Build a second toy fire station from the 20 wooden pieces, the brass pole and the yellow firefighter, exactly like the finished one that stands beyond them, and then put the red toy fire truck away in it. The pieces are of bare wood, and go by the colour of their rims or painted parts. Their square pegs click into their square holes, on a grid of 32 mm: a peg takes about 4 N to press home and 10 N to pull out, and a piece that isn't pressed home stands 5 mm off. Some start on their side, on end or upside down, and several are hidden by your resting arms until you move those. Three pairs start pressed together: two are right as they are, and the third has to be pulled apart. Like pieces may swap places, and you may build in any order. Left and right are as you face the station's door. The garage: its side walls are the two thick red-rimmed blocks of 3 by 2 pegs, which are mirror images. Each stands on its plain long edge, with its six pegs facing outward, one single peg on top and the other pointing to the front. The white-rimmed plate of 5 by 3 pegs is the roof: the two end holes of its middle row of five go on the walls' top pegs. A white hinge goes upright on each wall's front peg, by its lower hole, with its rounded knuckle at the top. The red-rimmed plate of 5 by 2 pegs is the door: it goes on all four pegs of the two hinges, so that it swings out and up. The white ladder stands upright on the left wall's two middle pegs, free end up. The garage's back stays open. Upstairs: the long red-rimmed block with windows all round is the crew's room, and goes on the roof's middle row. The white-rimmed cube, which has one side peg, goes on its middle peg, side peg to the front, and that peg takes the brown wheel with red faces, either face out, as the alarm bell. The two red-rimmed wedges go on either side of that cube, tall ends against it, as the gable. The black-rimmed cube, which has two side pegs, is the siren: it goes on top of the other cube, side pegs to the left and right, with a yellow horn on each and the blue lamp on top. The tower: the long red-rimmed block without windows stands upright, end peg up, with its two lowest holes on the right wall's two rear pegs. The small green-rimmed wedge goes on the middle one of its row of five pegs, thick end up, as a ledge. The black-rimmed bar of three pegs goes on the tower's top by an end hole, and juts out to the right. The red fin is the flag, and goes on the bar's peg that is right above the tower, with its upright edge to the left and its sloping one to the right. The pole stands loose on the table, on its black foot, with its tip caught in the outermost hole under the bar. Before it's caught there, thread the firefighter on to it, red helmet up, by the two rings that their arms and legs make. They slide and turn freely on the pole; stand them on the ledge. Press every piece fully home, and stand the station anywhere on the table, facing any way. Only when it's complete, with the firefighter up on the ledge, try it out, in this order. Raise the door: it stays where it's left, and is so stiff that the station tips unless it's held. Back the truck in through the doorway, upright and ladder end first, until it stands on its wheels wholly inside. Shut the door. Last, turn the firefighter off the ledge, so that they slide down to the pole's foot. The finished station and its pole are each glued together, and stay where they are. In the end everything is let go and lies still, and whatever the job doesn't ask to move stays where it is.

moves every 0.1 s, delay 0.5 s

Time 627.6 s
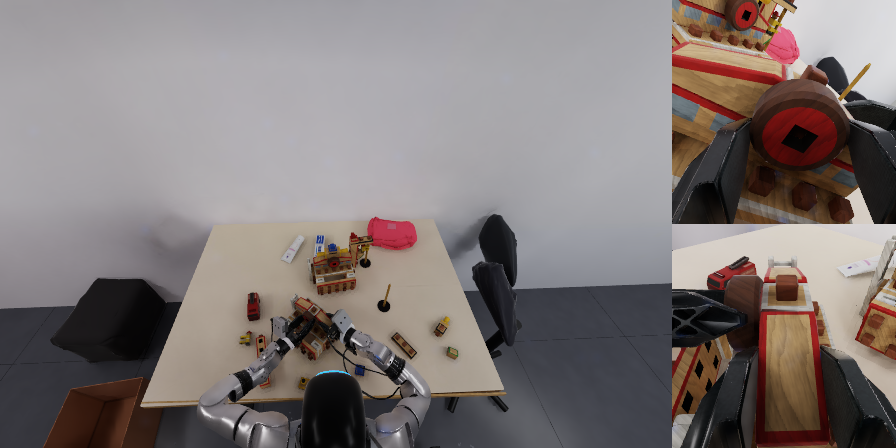C546 R492718349423525558560501580031e561713295 L481719350563500578567449446052e427701283

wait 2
L500500500500500500521
L500500500500500500521
L500500500500500500518
L497502502
L497502502
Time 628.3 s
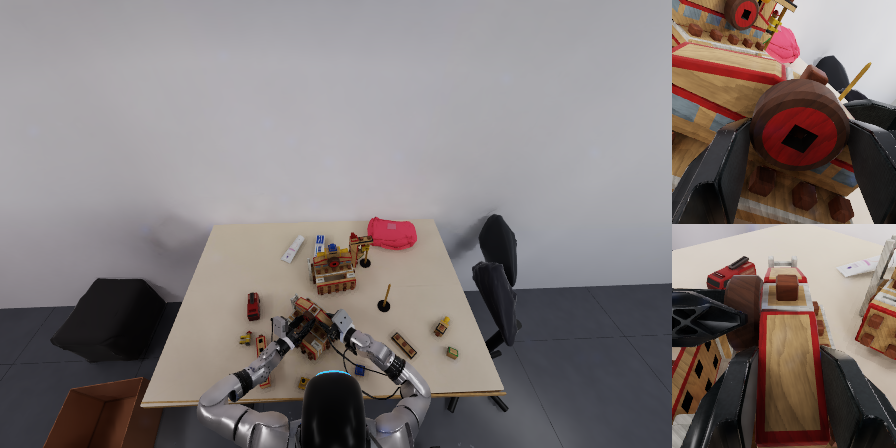C546 R492718349423525558560501580031e561713295 L481719350563501578568450446052e427701283

L497502502
L497503502
L494503499
L491502495
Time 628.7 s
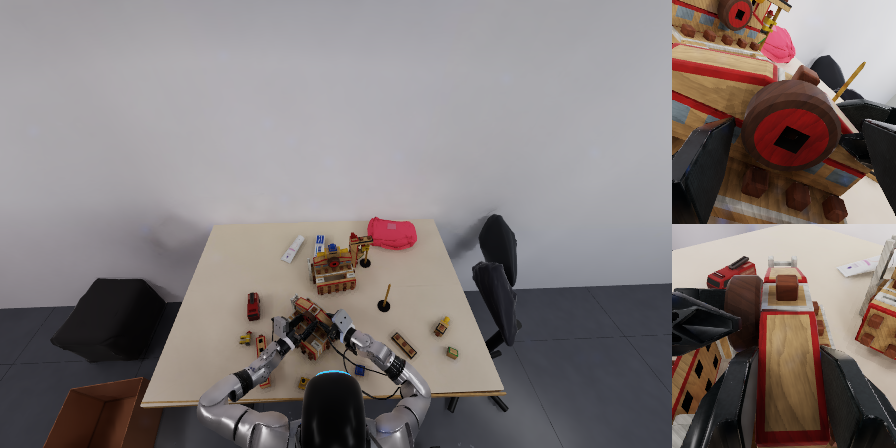C546 R492718349423525558560501580031e561713295 L482719350564500577566450445072e427701283

L488502491
L487501489
R500500500500501500521 L485501486
R500500500500501500521 L484500484
R503499498500501500517 L489500490
R506506493498500498500 L494500497
R510506489497499498500 L496501501
